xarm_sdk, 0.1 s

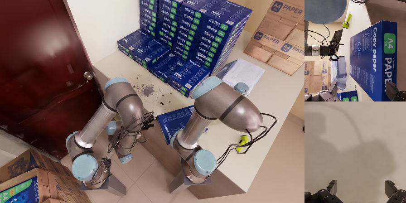R 368 -567 52, 0 0 -100, -96 -28 0, 88. L 294 -75 113, 25 -92 -31, -9 30 -95, 88. Camera -190 -11 1082, 56 -4 -83, -5 -100 1
right.set_servo_cartesian([367.9, -567.2, 52.0, 179.8, -0.1, -74.0])
right.set_gripper_position(850)
left.set_servo_cartesian([293.5, -75.4, 113.1, -108.1, -0.2, -164.4])
left.set_gripper_position(850)

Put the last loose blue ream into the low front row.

right.set_servo_cartesian([367.9, -567.5, 52.3, 179.8, -0.1, -74.1])
left.set_servo_cartesian([288.3, -83.2, 89.9, -108.1, 0.0, -164.2])
left.set_gripper_position(846)
